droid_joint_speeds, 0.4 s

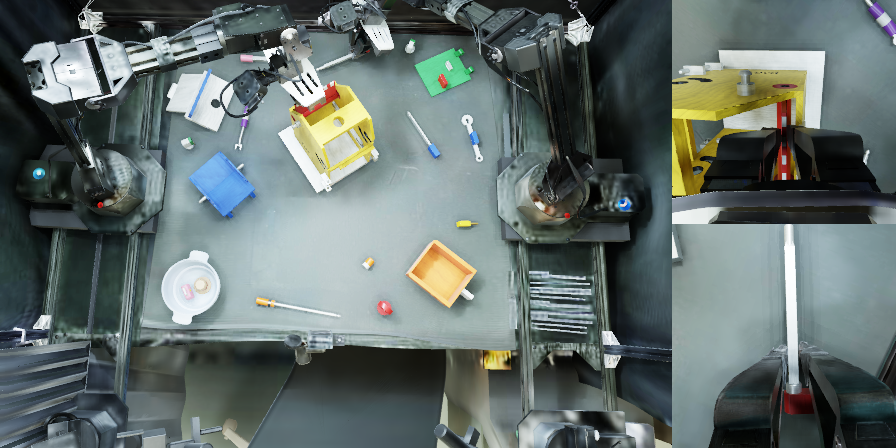R joints -51 42 -18 32 63 -87, 348 -49 24, -23 41 -88, 91 41 -5, 6. L joints 24 15 -7 -8 81 169, 150 53 179, -13 -6 -99, 82 56 -14, 3. Camera -267 -11 1064, 19 0 -98, 2 -100 1

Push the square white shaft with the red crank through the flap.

[-0.01, -0.48, 0.18, -0.09, -0.03, -0.05, 1.00, 0.00, 0.00, 0.00, 0.00, 0.00, 0.00, 1.00]
